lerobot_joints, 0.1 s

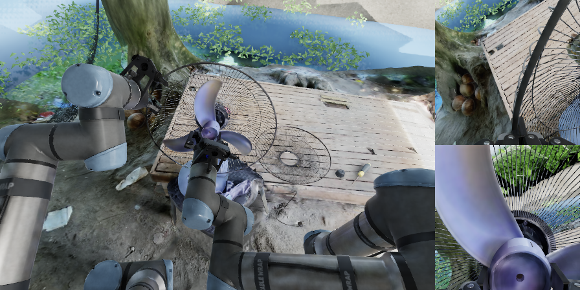R joints -4 -88 -118 -30 7 78, 428 61 547, 99 0 -10, -4 -92 -38, 65. L joints -82 -63 -100 -60 84 41, 462 249 645, 74 0 -68, -40 -81 -43, 3. Camera -55 1 1068, 63 4 -77, 8 -100 1
{"right_j1.pos": -3.7, "right_j2.pos": -87.8, "right_j3.pos": -117.8, "right_j4.pos": -30.5, "right_j5.pos": 7.2, "right_j6.pos": 78.0, "right_grip.pos": 75, "left_j1.pos": -82.3, "left_j2.pos": -62.8, "left_j3.pos": -100.4, "left_j4.pos": -59.8, "left_j5.pos": 84.1, "left_j6.pos": 40.6, "left_grip.pos": 4}

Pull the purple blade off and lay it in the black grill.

{"right_j1.pos": -2.5, "right_j2.pos": -85.7, "right_j3.pos": -118.0, "right_j4.pos": -39.4, "right_j5.pos": 6.6, "right_j6.pos": 85.1, "right_grip.pos": 55, "left_j1.pos": -82.3, "left_j2.pos": -62.8, "left_j3.pos": -100.4, "left_j4.pos": -59.8, "left_j5.pos": 84.1, "left_j6.pos": 40.6, "left_grip.pos": 0}
